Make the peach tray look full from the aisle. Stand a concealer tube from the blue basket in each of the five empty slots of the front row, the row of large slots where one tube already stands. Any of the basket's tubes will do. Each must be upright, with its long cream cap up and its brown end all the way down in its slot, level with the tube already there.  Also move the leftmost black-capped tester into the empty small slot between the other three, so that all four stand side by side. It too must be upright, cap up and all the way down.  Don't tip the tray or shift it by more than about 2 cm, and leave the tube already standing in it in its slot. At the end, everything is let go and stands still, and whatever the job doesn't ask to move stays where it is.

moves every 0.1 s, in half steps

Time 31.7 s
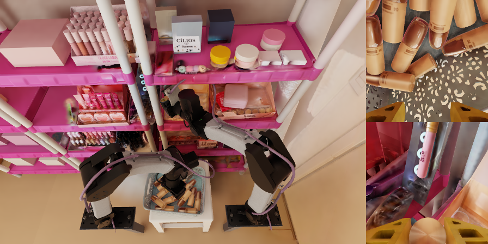C557 R477654382440529575576492565026 L486714297497596474572484432036

R499508506 L498520512527576509500
R500504504 L495518513525574508500
L494516512521564511500
L494514511518556509500
L494510511511538508500
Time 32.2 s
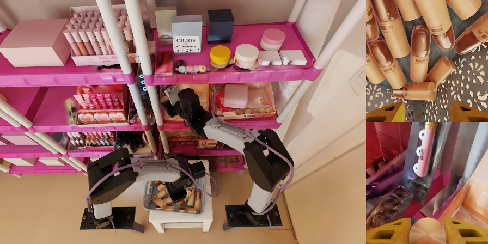C557 R477655383440529574576493565026 L486717297487598488544494410036

L494506511508524506500
L494506511506514505500
L496506507504510505500
L497504505504508505500
L495504504502508505500
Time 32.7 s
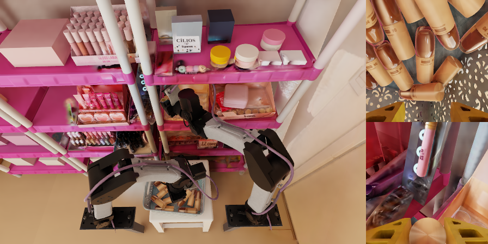C557 R477655383440529574576493565026 L485717298485599491536497407036

L496504503503506504500
hold
hold
hold
hold
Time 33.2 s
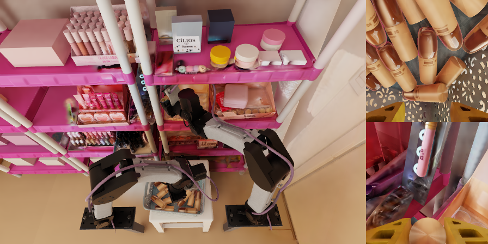C557 R477655383440529574576493565026 L485718298484598493534499406036

hold
R499506502495500502490 L503504515505488491500
R498510504488500501490 L508510531508478480500
R496510507486500502490 L491514543512466472500
R496512507484500501490 L473510551516454470500
R496510503488500501490 L471506552517452468500
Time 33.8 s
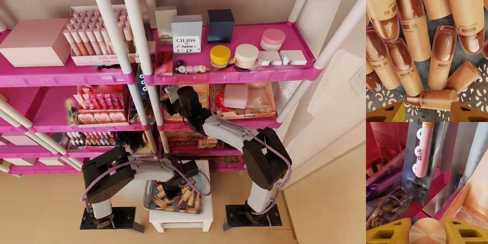C557 R477655385440532573576497564026 L480722302491599495546500411036

R499512497491500500490 L477506549517454468500
R500512496494498499490 L487522538514464473500
R500510496 L492536528511474479500
R499510497494498499490 L504544518508484484500
R499514497492500498490 L507550513506488489500
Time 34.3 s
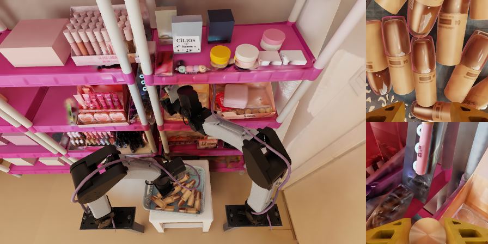C557 R477656385439534572576499565026 L474728306500600499560499420036

R500516500491500500490 L508550511504492493500
R501516503491500500490 L505548507503492495500
R501514503493500501490 L504538505503494495500
R501512503493500501490 L504534502502494496500
R499506502 L505530498502494496500
